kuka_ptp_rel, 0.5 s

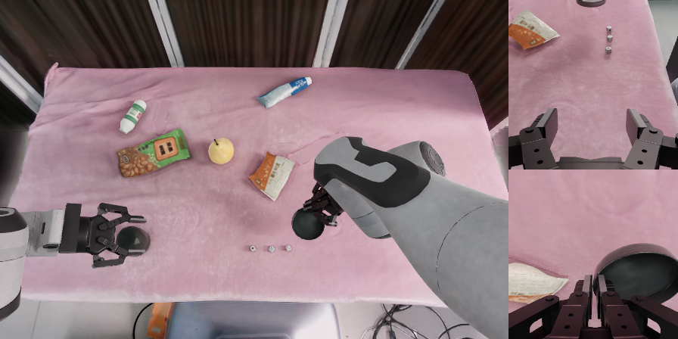R joints 1 7 1 -145 52 143 3, 442 -171 89, 2 47 -88, -100 2 -1, 4. L joints -1 8 25 -148 -59 110 112, 376 234 124, 6 -83 -56, -100 -5 -3, 60. Camera 232 -37 851, 38 0 -93, -3 -100 -1

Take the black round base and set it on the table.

R: PTP_REL {A1 -6.49, A2 7.87, A3 -4.36, A4 3.90, A5 -0.83, A6 -1.37, A7 -10.62}
R: GRIP(0.1)
L: PTP_REL {A1 7.58, A2 13.38, A3 1.18, A4 11.45, A5 1.91, A6 -5.72, A7 6.41}
L: GRIP(84.6)
